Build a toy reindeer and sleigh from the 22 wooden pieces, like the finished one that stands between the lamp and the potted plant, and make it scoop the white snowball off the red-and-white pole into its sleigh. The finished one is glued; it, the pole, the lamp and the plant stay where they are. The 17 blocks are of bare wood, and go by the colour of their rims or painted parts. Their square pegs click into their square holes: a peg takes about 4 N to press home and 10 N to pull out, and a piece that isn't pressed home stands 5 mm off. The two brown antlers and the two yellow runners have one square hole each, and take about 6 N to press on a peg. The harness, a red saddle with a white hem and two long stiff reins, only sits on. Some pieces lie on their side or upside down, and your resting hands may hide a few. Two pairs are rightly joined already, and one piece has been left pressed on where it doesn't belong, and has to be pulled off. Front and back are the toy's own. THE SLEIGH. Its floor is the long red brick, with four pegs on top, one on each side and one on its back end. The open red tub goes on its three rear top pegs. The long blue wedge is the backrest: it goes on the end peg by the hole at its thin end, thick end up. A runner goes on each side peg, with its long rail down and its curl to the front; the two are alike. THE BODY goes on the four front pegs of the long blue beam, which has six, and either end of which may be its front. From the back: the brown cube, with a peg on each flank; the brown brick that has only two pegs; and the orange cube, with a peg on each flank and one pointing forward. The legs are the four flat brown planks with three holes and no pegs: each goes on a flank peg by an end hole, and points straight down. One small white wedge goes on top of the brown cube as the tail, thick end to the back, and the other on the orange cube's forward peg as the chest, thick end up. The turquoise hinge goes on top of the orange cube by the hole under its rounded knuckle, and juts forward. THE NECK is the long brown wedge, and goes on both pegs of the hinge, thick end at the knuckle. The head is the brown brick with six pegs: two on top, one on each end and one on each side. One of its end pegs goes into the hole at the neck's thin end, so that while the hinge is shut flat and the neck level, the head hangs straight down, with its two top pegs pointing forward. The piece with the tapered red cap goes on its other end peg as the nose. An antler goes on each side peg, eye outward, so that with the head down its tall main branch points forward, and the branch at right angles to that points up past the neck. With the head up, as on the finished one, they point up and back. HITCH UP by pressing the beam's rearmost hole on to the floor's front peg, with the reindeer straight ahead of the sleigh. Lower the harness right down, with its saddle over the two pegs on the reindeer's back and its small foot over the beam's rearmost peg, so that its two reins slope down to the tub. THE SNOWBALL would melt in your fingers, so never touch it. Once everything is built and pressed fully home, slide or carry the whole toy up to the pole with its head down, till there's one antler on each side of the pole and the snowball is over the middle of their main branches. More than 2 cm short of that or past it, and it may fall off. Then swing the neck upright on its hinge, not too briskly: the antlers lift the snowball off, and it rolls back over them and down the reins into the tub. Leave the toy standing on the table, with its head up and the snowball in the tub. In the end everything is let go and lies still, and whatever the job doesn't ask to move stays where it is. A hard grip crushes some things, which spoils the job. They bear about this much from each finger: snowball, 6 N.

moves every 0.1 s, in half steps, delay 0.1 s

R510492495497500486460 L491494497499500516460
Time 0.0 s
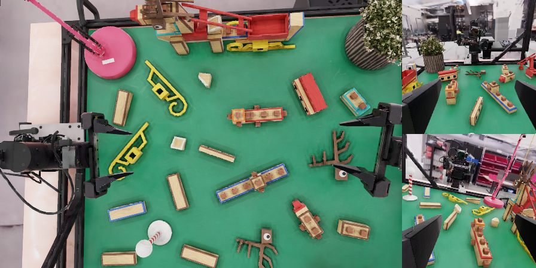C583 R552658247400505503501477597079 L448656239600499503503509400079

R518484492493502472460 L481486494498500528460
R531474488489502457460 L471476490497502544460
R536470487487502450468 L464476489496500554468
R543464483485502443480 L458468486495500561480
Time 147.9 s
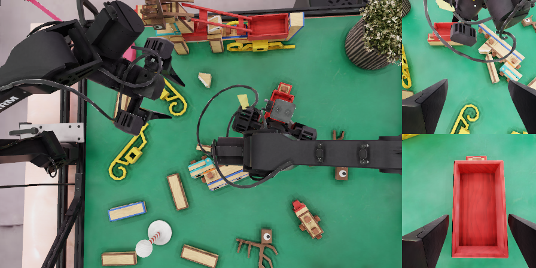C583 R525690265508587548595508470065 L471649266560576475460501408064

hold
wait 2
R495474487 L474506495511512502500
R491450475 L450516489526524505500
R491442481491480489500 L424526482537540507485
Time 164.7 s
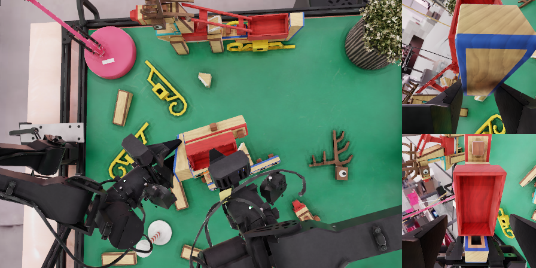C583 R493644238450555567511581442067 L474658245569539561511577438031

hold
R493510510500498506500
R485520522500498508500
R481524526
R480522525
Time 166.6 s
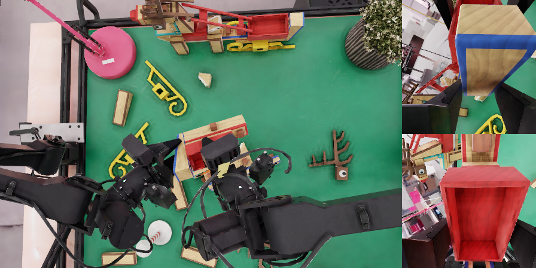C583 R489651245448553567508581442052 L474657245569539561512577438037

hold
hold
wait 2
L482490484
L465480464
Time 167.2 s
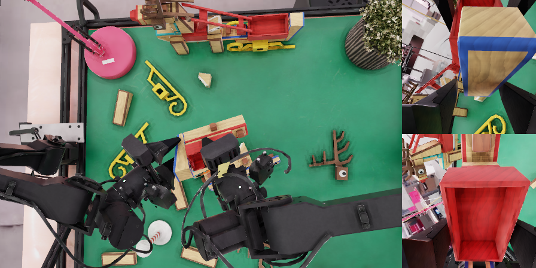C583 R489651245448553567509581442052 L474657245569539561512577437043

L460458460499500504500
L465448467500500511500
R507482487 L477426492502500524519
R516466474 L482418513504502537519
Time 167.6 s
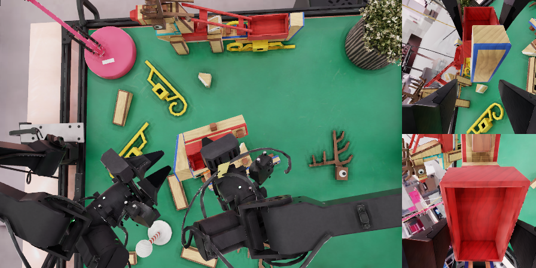C583 R489651245448553567509581442052 L467648238566543561507578437047

R524448465 L482414546502504554511
R531442463 L480420566500506565500
R530446471 L480464580494508571500
R526456475 L483508580491508574500
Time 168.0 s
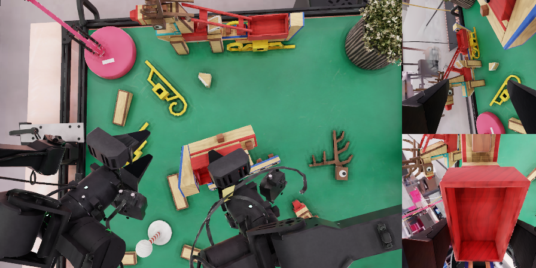C583 R494641238448553567509581442052 L462632248548565560476575438062

R512476487 L489558582484510573500
R504492496 L492586582480510571500
L491608577474510563500
L487614573470510556500
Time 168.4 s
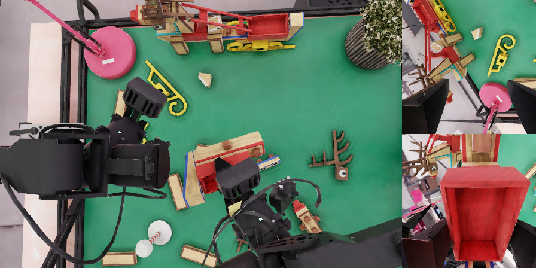C583 R496637236448553567509581442052 L459643264513586549441546434062

L480620566465510547500
L475620562463508540500
L473624546467506530500
L476626538471504519500
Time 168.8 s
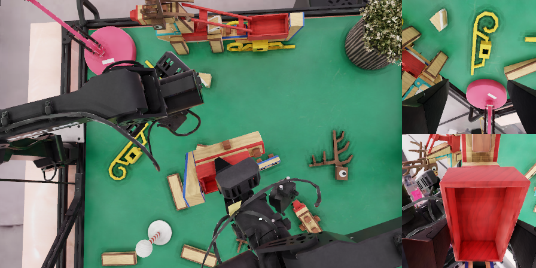C583 R496637236448553567508581442052 L455665277487595527428510431062

L482618522485504510500
L489606512494502503500
L489584506
L486566509
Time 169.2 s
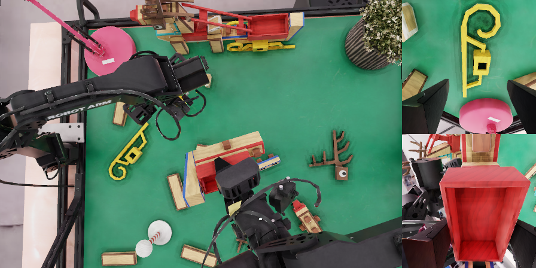C583 R496637236448553567508581442052 L452687282482597518426499432062

L492534506
L496512502
hold
hold
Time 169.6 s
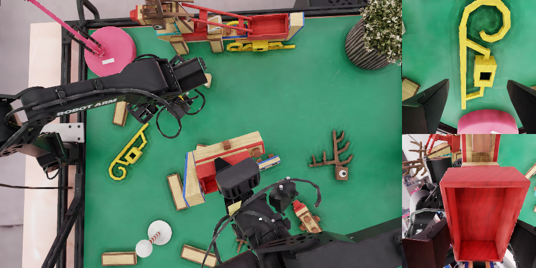C583 R496637236448553567508581442052 L450694283482597518427499432062

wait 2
L497516503
L495530506
L492540509
L492540509
L495532506
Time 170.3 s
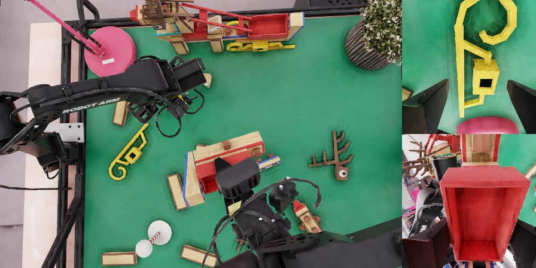C583 R496637236448553567508581442052 L449699284481597518427498432062

L496524504
L499514501
L499508501
L500504503500500500468
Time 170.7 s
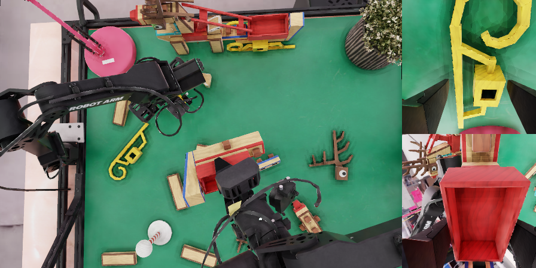C583 R496637236448553567508581442052 L448703284481597518427498432062

L499502501499500501468
L500502500500500500479
L503500500500500500485
L503500500500500500485
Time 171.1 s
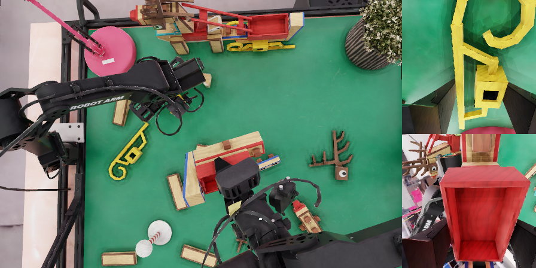C583 R496637236448553567508581442052 L448704285481597518427498432045

L500500500500500500485
hold
hold
hold
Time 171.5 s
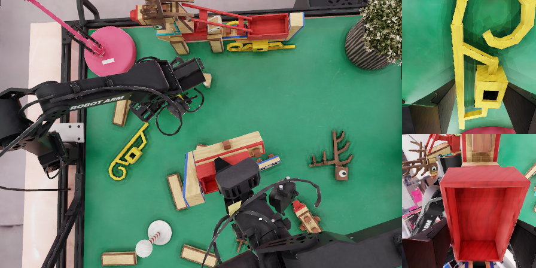C583 R496637236448553567508581442052 L448704285481597518427498432045

hold
R500522503504496490490 L504476498499498499490
R502540504509492481490 L508452497498494496490
R504564507517486470490 L536444485492478482490
R507576510521484465490 L557452474485462469490
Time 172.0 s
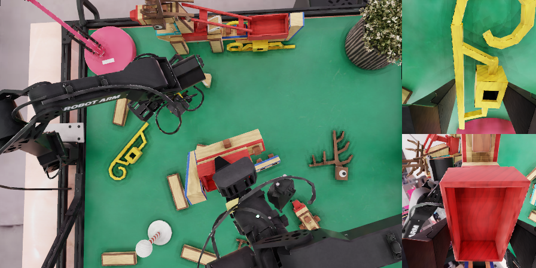C583 R496642236450555567517582446052 L449698284483597516429499430045

R513588512523482461490 L574456465477450463490
R517592514523482458490 L578456460475448463490
R519580512518484463490 L579452456470448467490
R520568513517486467490 L579448453468448467490
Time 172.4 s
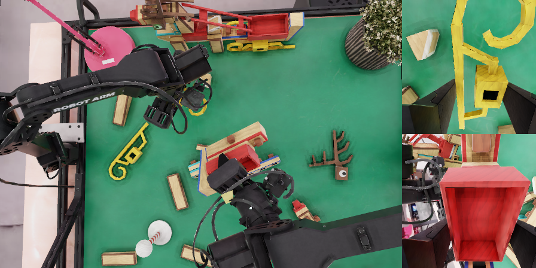C583 R499659239456557570545581462052 L464689276504600499456501410045

R519554512513488474490 L577442452462450470490
R516546509510490477490 L576438451459450473490
R509524505505496488490 L575432449455454478490
R504508501 L570432448453456481490
